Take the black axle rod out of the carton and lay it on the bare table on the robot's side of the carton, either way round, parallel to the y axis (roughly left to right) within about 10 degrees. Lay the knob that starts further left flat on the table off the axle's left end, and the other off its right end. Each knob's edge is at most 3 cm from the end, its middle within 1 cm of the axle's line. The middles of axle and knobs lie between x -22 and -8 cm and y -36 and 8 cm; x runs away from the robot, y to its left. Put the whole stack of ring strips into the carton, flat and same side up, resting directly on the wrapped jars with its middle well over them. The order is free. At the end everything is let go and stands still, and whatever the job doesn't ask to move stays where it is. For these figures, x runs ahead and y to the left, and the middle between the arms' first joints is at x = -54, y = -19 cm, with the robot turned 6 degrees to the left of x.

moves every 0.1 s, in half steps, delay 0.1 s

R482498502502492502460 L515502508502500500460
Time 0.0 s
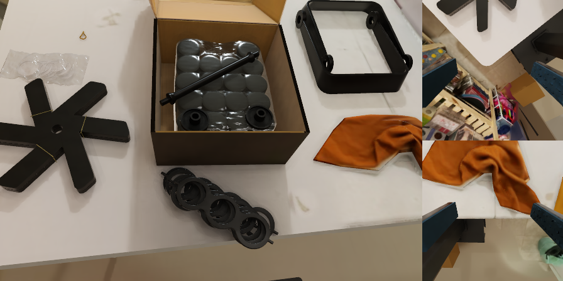C560 R634608321497600503599502511094e669569280 L427588291503600492583493445095e398552255

R469492508504484502460 L529506512502502500460
R440486513506472503460 L556512523502504498460e510482517
R415484515507462505470e478468527 L576516534504504499470e517476524
R399482517507454507483e474462531 L587518541506506499483
R395478519509450507500 L599520545506508499500
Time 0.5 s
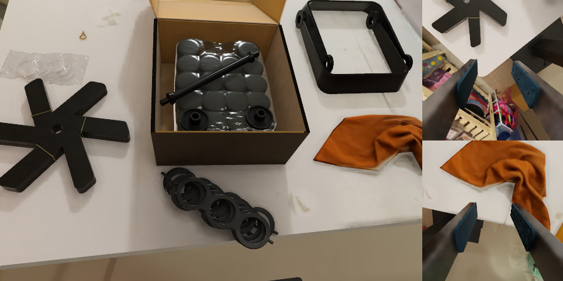C560 R617606323492600505592506538041e663567284 L442590297505600496581494442042e403550260

R391478518509450507500 L601520545506506499500
R389478516509450507500 L601518545506506499500e564492534
R389480518509450507500 L601518545506508499500e567490531
R389482518509452507500 L599518545508506499500
R389488518509452507500 L601520545508506499500
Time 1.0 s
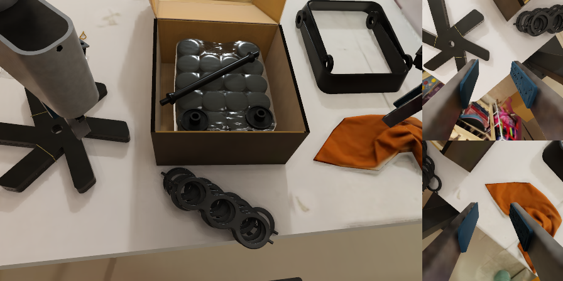C560 R587601327481598506562508578039e646560290 L469595310507600502578496437040e422549269

R391494518509450507500 L601520545506506499500
R389502518507450507500 L601518545506506499500
R389508518507452507500 L601518545506508499500e594496510
R401508516509456507500 L592518540506506499500e588496505
R409510515507460507500 L584516535506504499500
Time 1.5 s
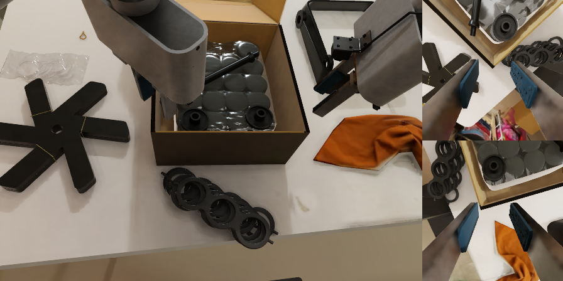C560 R556602330471596501517504599039e627553293 L497600323509599508574499433040e444547274

R436508512506474503500 L559512524
R463502509504484501500 L538506515502502498500
R485498508502492500500 L515504508
R499498506
R505498507
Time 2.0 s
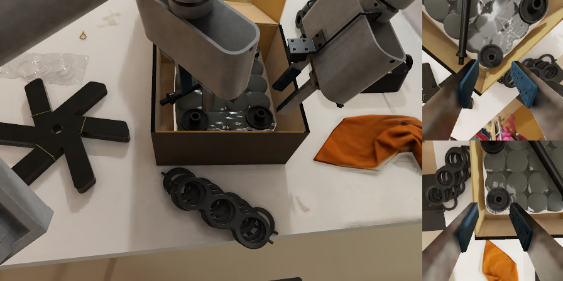C560 R543604332469595497496502600039e617548292 L508603328510599510573500432040e454544274

R505498507
R505498507
R505498507
R505498507
R505498507
R503500504
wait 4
R494516503 L502518502
R489532507 L501536504
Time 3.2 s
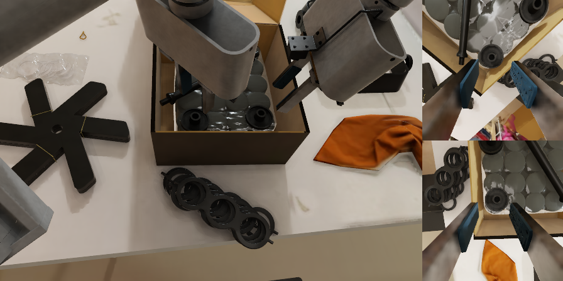C560 R543604333469595498497501600039e616547292 L508603328510599511573500432040e455545274

R485544508 L501548504500502502500
R483554508 L503556506
R485544504 L505548505
R490532499 L504536502
R492522499 L504526502
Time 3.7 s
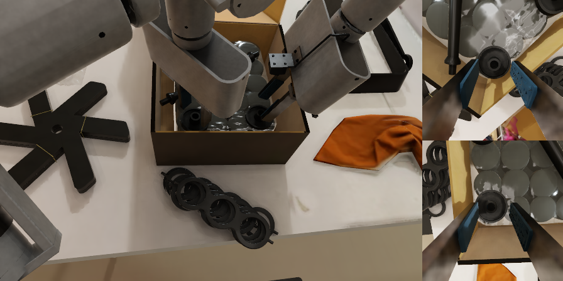C560 R539615335469595498497501600039e613549290 L509616330509599511572501431040e456549273

R494518499 L502520502
R496510499500500502461 L502510500500500500461
R498504500500500502461 L500502500500500500461
R498500498500500500473 L500500500500500498473
R500500500500500500483 L500500500500500500483
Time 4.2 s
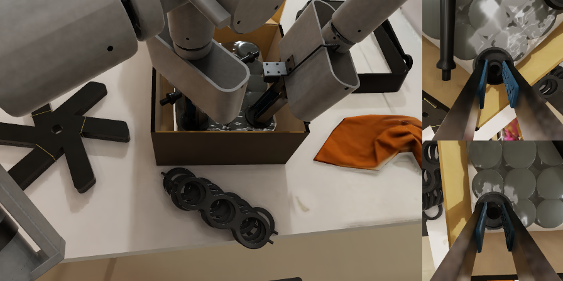C560 R538619334468595498497501600018e612550289 L509619330509599511572501431018e457550272

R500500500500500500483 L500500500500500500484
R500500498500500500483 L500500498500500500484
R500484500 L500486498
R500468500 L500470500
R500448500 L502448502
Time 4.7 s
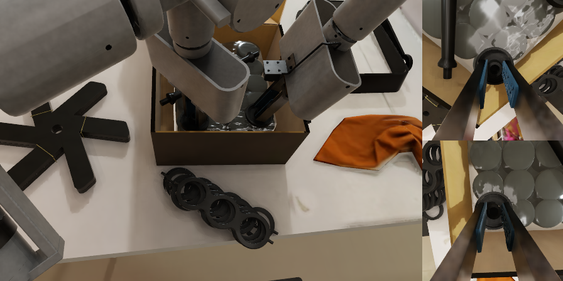C560 R538617334468595498497501600018e612550290 L509617330509599511572501431018e457549272

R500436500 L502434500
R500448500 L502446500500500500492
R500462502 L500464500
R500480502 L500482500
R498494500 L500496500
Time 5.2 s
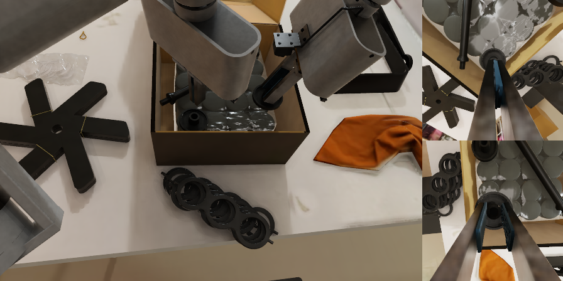C560 R538604335468595499497500600018e612544291 L509605330509599511572501431000e457543274

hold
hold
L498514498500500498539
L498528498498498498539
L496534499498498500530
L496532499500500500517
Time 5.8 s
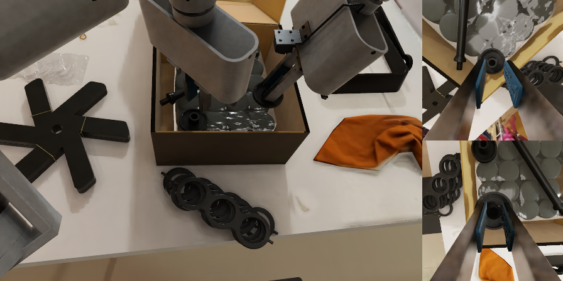C560 R538604335468595499497500600018e612544291 L509608330510599510572500431029e456545274

L496518499
L498504500
hold
hold
L502514500
L502528502
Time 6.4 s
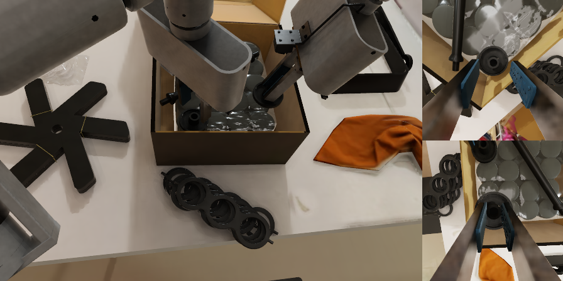C560 R538604335468595499497500600018e612544291 L509612330510599510573500431039e456548273

L502528502
L502524502
L502522500
L502518500
L502508500500500500462
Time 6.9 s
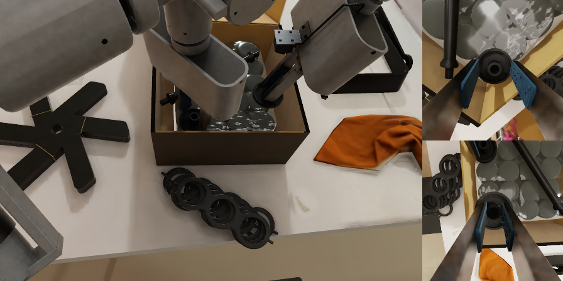C560 R538604335468595499497500600018e612544291 L509618330510599510573500431039e456550272

L502502500500500500462
L500500500500500500473
L500500500500500500484
L500500500500500500484
L500500500500500500484
L500484500
L500470500
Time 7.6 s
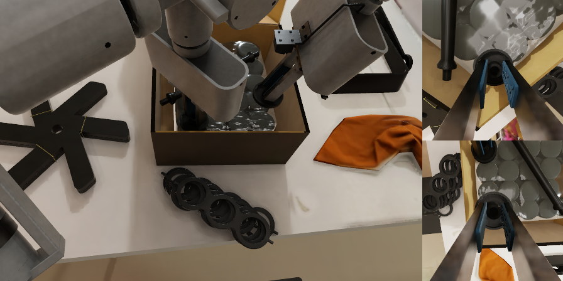C560 R538604335468595499497500600018e612544291 L509618330510599510573500431018e457549272

L500450500
L500434500
L502446502
L500464502
L500482500
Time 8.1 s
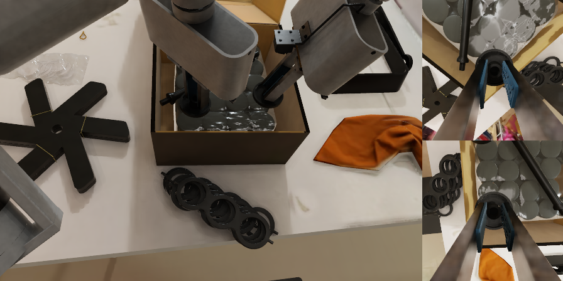C560 R538604335468595499497500600018e612544292 L509606331509599510573500431018e456544274

L500494500
hold
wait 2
R514500486500504500490 L490500485
R528500473500508500490 L479500471500504500490
R550504452500512500490 L458504448500508500490
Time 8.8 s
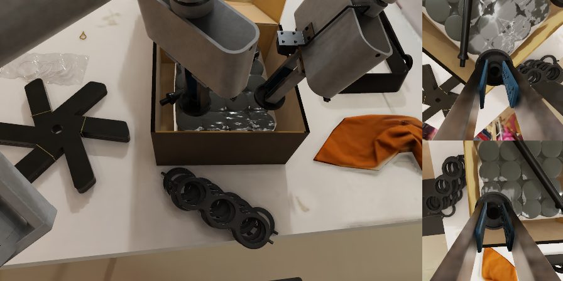C560 R539603333468595500500501600018e615547291 L508603329510599511572500431018e453545274

R567504434500518500490 L445502426500510500490
R578508423500520498490 L434506415500512500490
R583510416500522498490 L431508411500514500490
R571540420500518500490 L438538419500512502490e445578455
R555570428500512500490 L446568431500508502490e457588444
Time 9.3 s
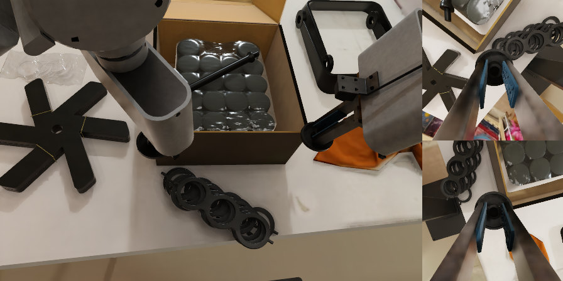C560 R558605313468595506519500598018e634565287 L493605308511599510564500423018e435559268

R529596443500506500490 L467594456
R509612459 L482612482
R504608466 L489606489
R502598468 L491596489e505562446
R501574480 L495572493e516552454
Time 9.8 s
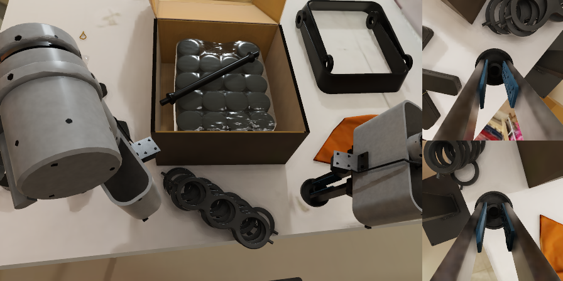C560 R563633300468595507523500597018e646582274 L485633299511599510562501421018e428578254

R501552492 L501550496
R500534498e509502495 L500532500
R502524498e508498501 L500522500
R500510500 L500512500e514516486
Le514514488
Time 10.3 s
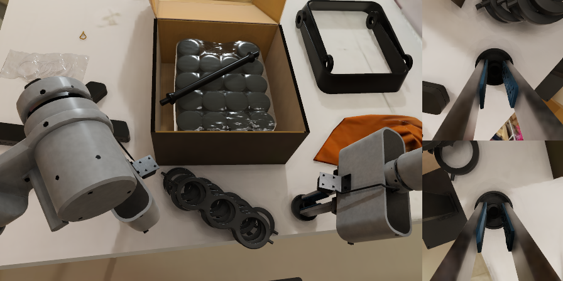C560 R564642299469595507523500597018e649585270 L485641299511599509562501422018e429584248

hold
hold
hold
R502500500500500498519 L500500500500500500520
R500500500500500500519 L500500500500500500520
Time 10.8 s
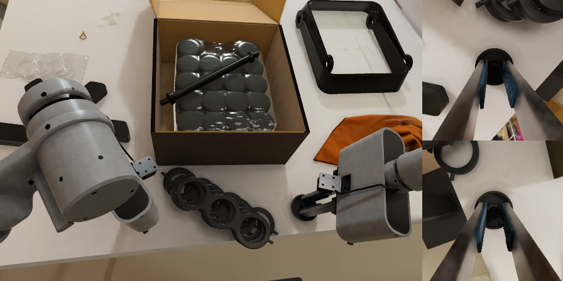C560 R564642299469595507523500597019e649585270 L485642299511599509562501422020e431586247

R498500500500500500514 L500500500500500500515
hold
hold
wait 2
R500492500 L500480500
R502482500 L500462500
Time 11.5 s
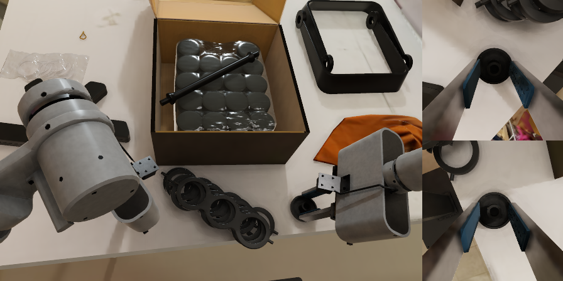C560 R564642299469595507523500597036e648585270 L485641299511599509562501422036e431585248

R496470499500502500540 L500430512503502494500
R490460501500502502540 L499406520507502491500
R470456496501506504540 L504394531510500487500e503474527
R455454492501512506533 L505390537510500485500e506468531
R441458488503512506520 L522406561512500483500
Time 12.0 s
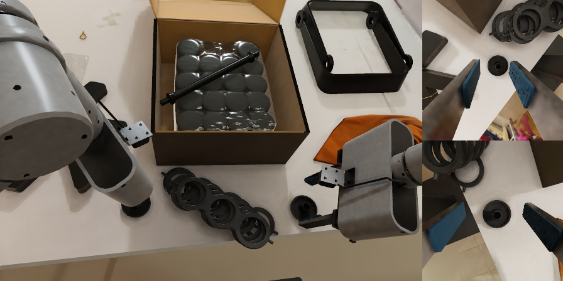C560 R560633298468594509528501596080e644583273 L485619304518597514562500421036e431579254

R433464487503514506507e449490508 L536424583514500484500
R427476487503512508500e447492503 L548452595512500483500
R425486486503512506500 L556476602512500485500
R429492487503512506500 L557486604512500485500
R433494487503510506500 L559488606512500485500
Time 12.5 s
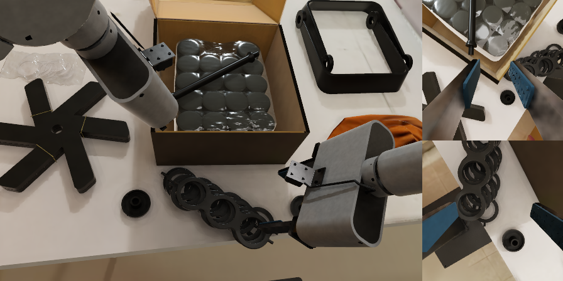C560 R541625295464592516540500591094e630582273 L497605328533591525561500421036e436569263

R445494489501510506500 L554488598510500487500
R453494488501508504500 L549488587507500489500e524448529
R469498492 L536490563507500491500e511456524
R478498495500502502500 L523492541505500495500
R490498499 L512496520
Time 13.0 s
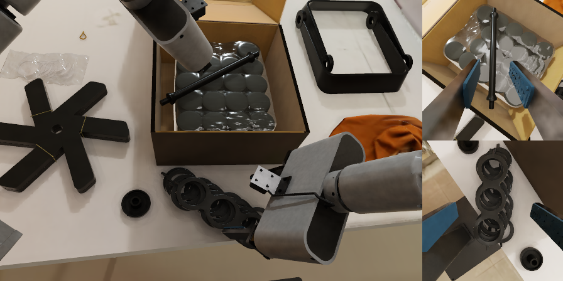C560 R529624292462590520547500588094e619582269 L509602350542585532561500421036e443559269

L505496505
hold
hold
hold
R494514503 L506516503
R487526506 L511530505
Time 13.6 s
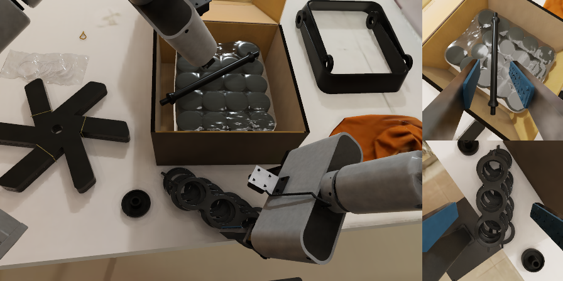C560 R528625293462590520548501588094e618583269 L510602352542585533561500421036e445557270

R481538508502500502500 L517544506
R476546511 L521554509
R479546509 L521552511e508498501
R481540508 L521546513e505490505
R487530506 L515534512
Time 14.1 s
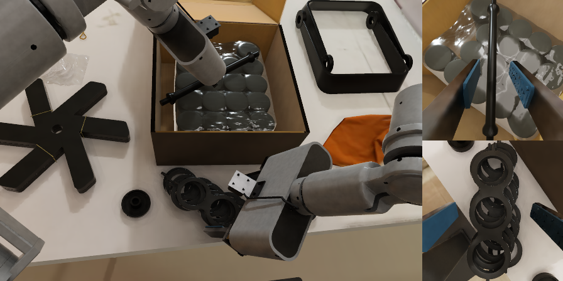C560 R523636295461590521548501588094e617584266 L515615354542585532561500421036e448558269

R491522505 L513524508
R492518503 L511516507
R494514503e497494506 L507514505
R496508501500500500460e501492508 L506506503502500500464e493492505
R498502500500500500460 L502500500502500500464e489492505
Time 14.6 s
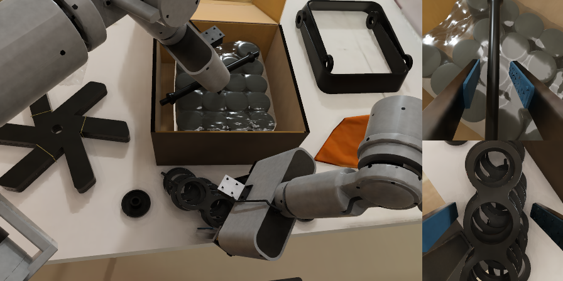C560 R520641296461590521548501588088e616585265 L518621356542585533561500421031e451557270

R500500500500500500460 L498502500500500500476
R500498500500500500460 L500502500500500500488
R500500500500500500460 L500500500500500500488
R500500500500500500460 L500500500500500500488
R501482496 L500482500
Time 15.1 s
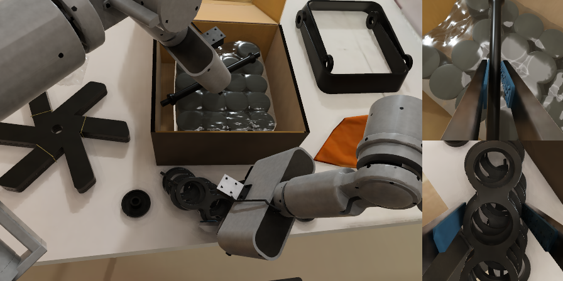C560 R520641296461590521548501588068e616584266 L518621356542584533561500421013e450556270

R501466492 L500466500
R499446490 L500444502
R500430488 L500430502
R499442490 L500442502
R499460494 L498460500e489472511
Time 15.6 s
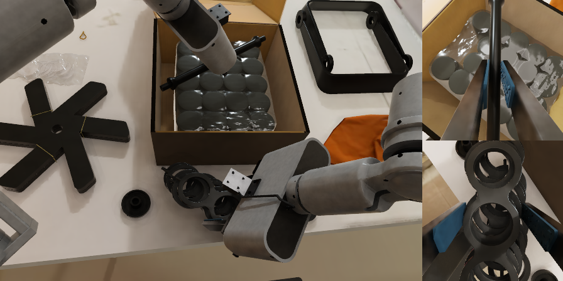C560 R521629294461590521548501588068e614581268 L518608356542584533561501421013e449551272

R501480496 L498480500e489480507
R500494498 L500494502
Re503494508 L500500500
hold
hold
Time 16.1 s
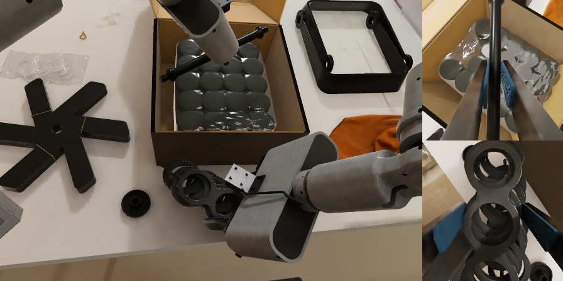C560 R521625293461590520548501588068e613579270 L518604356542584533561501421013e447548273

hold
hold
R504484499 L492498485500502502490
R511468495 L486498470502506502490
R521440493498502498490 L471498444502512502490
R527418491499504496490 L457496424502516502490
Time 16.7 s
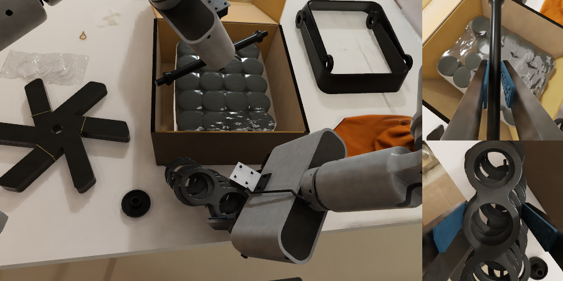C560 R523620292461590520548501588068e613577272 L516603351543584532558502419013e442552272

R530402490 L449496411503518504490
R534394488498504498490 L446496402503520504490
R532394502499506496490e484428546 L444498398503522504490e431546457
R530394516499504496490e487416551 L446498398503522504490e439544456
R515430558500504498490 L465512399503524504490
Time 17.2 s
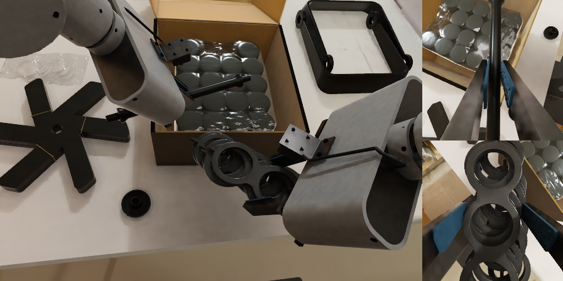C560 R531593291465592520552501586068e610564281 L503602325545585527541507409013e422563263

R498468595502506500490 L481526399505526507490
R487506605502506502490 L508544418506524503490
R479532604502506502490 L530558441506522501490
R479540602502506502490 L545564461504518499490e532560468
R477542602e499482508 L558564475504516499490e552562470
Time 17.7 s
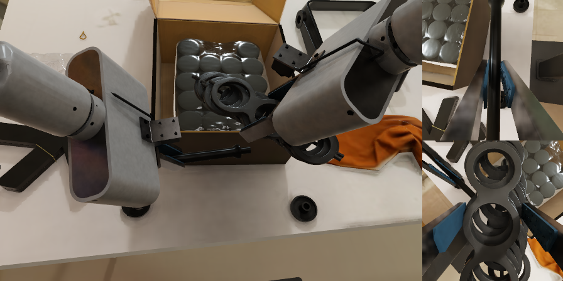C560 R529591315466591523555500583068e610555287 L504612304548585521519513403013e415573253

R475544602502504502490e489474507 L563564480504514499490
R475540602502506502490 L562564486504514499490
R476536592 L560560487504512499490
R477532582502504502490 L560558487502512498490e564544470
R485522557 L543544491502510500490e563542468
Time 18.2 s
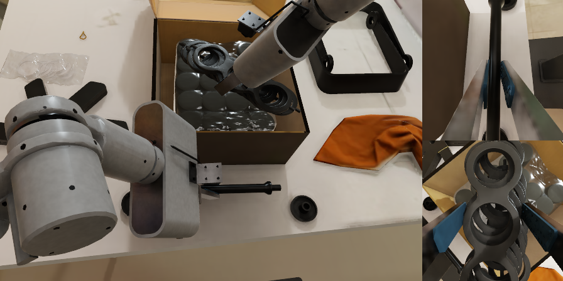C560 R522604345465590525559500581068e605547287 L522631300552584517504518402013e427585247

R489514537 L531528492500506498490
R494506517 L512514498
L504504499e511506493
Le509506495
hold
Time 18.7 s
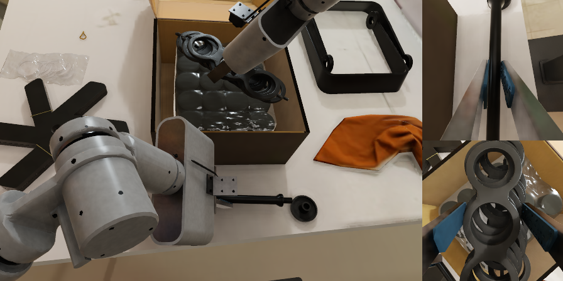C560 R521606349465590526559500581068e601543287 L525635299553583516502518402013e435590243

hold
hold
R500518500 L500514500
R500538500500502502490 L498530500
R500542500 L498532498e517520476
R500540500 L500528498e523520475
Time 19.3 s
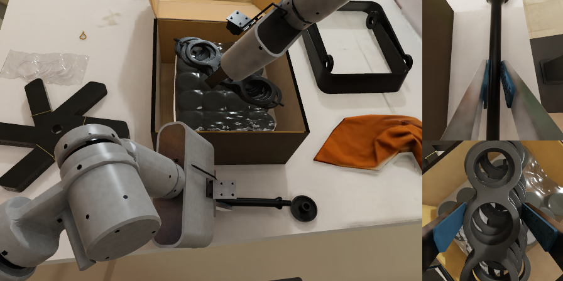C560 R520610349464590526560501580068e601545286 L525638299553583516502518402013e435591241

R500530500 L502522498
R500524498 L500518500
R500512500 L500510500
Le511506493
Le511504495
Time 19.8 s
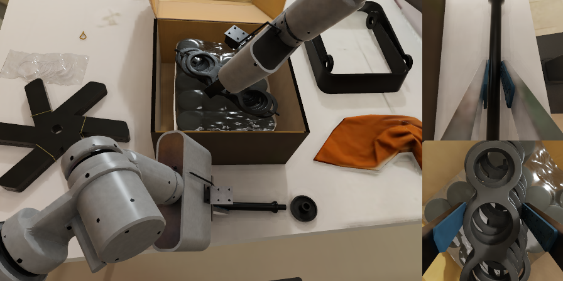C560 R520616349464590526560501580068e601547285 L525643299553583516502518402013e438594238

hold
hold
hold
R500500500500500500527 L500500500500500502517
R500500500500500500527 L500500500500500502517
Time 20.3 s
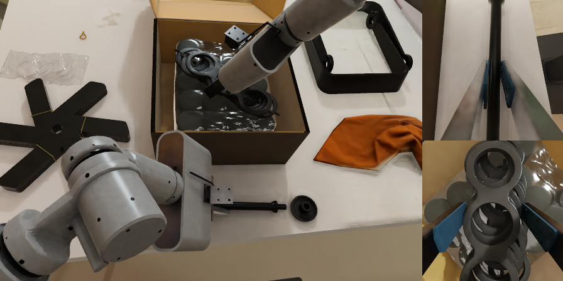C560 R520616349464590526560501580070e601547285 L525643298553583516502518402015e439595237

R500500500500500500522 L500500500500500500512
R500500500500500500508
hold
hold
hold
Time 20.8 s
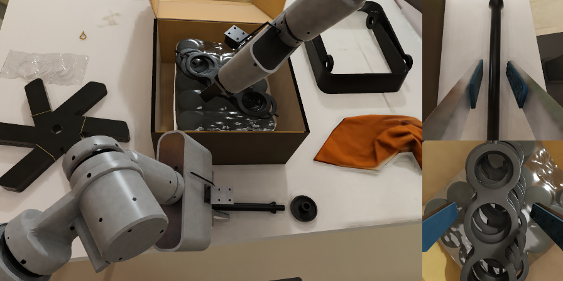C560 R520616349464590526560501580094e601548285 L525643298553584516502518402029e439595237

R504486497 L494486499
R509472493 L486474496
R513460494 L481460494
R517450494 L475450493
R521438497 L471442492e489494505
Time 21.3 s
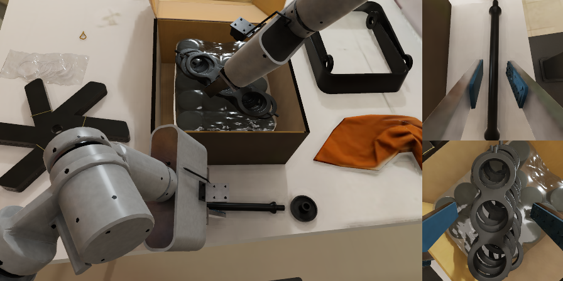C560 R522609348464590526560501580094e604547287 L522637297552584516502517402029e437594238

R522430501 L469436492e489492509
R522432503 L469436492
R520434503 L469438492
R514450502 L478454495
R510468501 L486470498
